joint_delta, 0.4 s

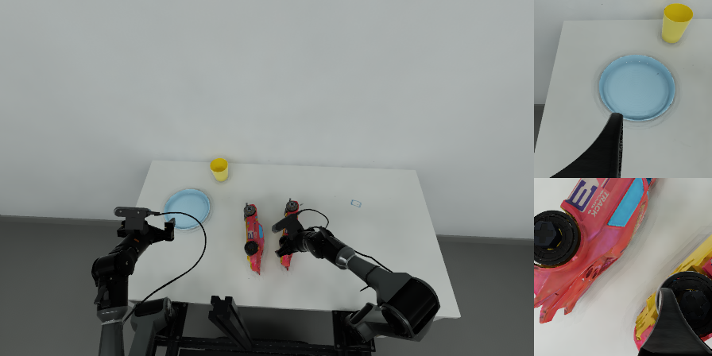R joints 41 82 -42 6 25 -4, 240 -82 121, 38 35 -86, 63 -78 -4, 30. L joints 14 38 -43 -17 49 19, 218 307 275, 79 0 -62, 0 -100 -1, 90. Camera -134 -39 1023, 57 3 -82, 5 -100 -1

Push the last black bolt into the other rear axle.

R414394492571594372555 L500500500500500500501
